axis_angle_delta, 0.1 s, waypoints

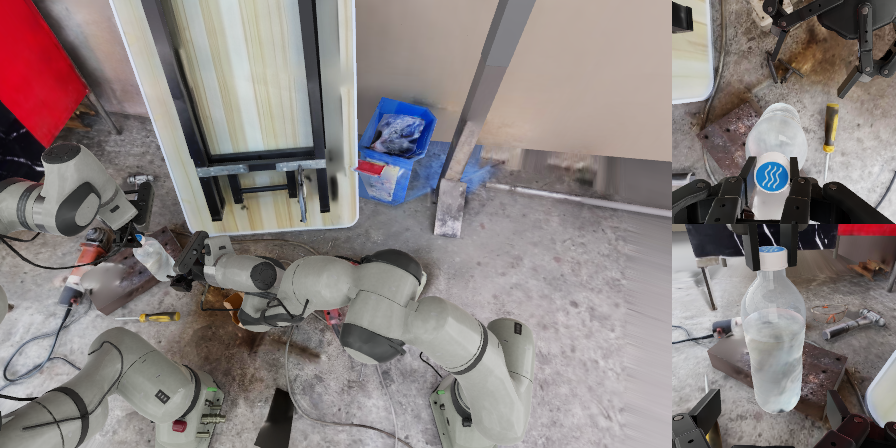R 321 423 217, 32 82 -47, 93 -37 0, 88. L 349 504 310, -1 0 -100, -100 -9 1, 31. Camera -159 -46 1240, 51 2 -86, 1 -100 -1

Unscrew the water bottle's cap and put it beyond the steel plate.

right position: 0.4 0.6 0.2; rotation: 0.52 -0.84 -0.17 0.5
left position: 0.2 -0.7 0.2; rotation: -0.28 -0.81 0.51 0.8; gripper: 0.0
